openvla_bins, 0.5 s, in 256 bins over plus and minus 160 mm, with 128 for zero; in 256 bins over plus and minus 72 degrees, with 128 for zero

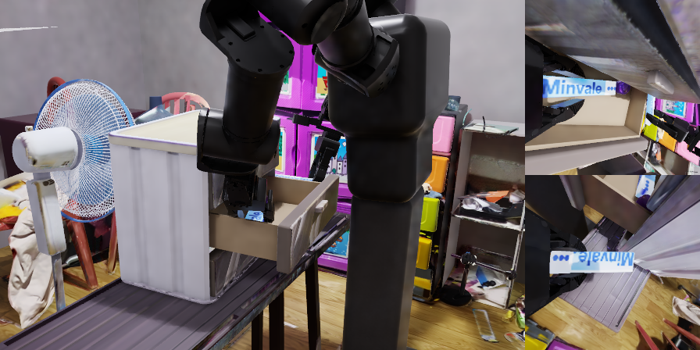R 154 26 1301, -31 94 15, -8 -18 98, 42. L -20 100 976, 10 52 85, 99 3 -14, 48. Camera 540, 0 -96 -29

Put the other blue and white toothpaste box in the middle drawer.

143 92 70 124 83 127 59 142 88 82 139 127 157 131
